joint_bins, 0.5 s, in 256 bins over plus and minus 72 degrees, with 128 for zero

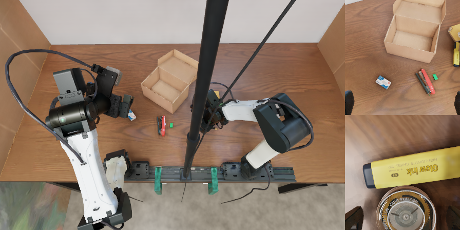R joints 34 91 35 -16 -5 -13, 230 -84 16, 22 24 -95, 74 -68 0, 73. L joints 15 46 78 -81 28 28, 168 224 352, 70 -28 -66, -37 -93 0, 91. Camera -182 41 890, 46 2 -89, 1 -100 -2

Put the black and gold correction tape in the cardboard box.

128 128 128 127 128 130 102 128 128 128 128 128 128 255
